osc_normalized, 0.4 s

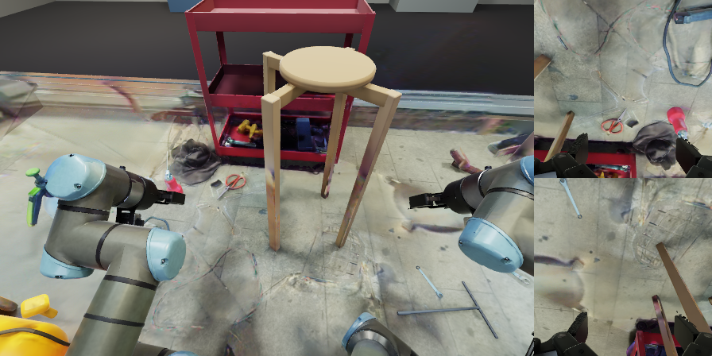R 377 -335 415, 49 2 -87, -5 100 0, 88. L 378 383 413, 53 -4 -85, 6 100 -1, 88. Camera -41 71 948, 69 4 -72, 4 -100 -2

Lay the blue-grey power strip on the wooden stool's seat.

[0.000, 0.000, 0.000, 0.000, 0.000, 0.000, -1.00, -0.002, 0.366, -0.332, -0.071, -0.117, -0.483, -1.00]
